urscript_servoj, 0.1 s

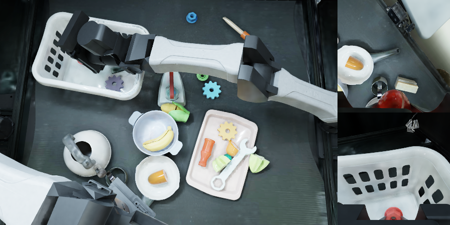R joints -9 161 147 -16 7 5, 192 227 36, 32 80 -50, 92 -39 -2, 22. L joints -30 122 124 -87 11 16, -185 119 164, -21 -1 -98, -72 68 15, 51. Camera -118 -10 718, 21 0 -98, -2 -100 -1
servoj([-0.1621, 2.8148, 2.5626, -0.2820, 0.1160, 0.0857]) # right
rq_move(178) # right
servoj([-0.5320, 2.1219, 2.1722, -1.5169, 0.1881, 0.2834]) # left
rq_move(78) # left

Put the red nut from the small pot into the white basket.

servoj([-0.1627, 2.8140, 2.5766, -0.2906, 0.1160, 0.0878]) # right
rq_move(247) # right
rq_move(113) # left
